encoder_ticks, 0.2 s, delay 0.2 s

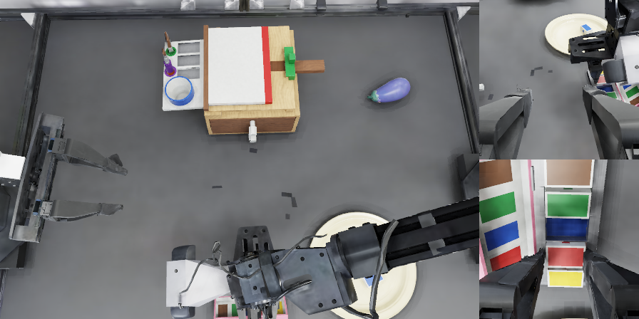R joints 14 33 -4 0 63 11, -113 -16 24, 0 -4 -100, 100 4 0, 29. L joints 7 -44 70 59 -14 -54, -3 167 215, -8 -95 -31, -100 9 -1, 40. Camera -116 8 679, 30 1 -95, -1 -100 -1
2209,2425,2007,2053,2768,2178,29,2127,1550,2846,2717,1887,1437,40

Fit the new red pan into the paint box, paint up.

2209,2419,2018,2052,2755,2182,44,2127,1550,2846,2717,1887,1437,40
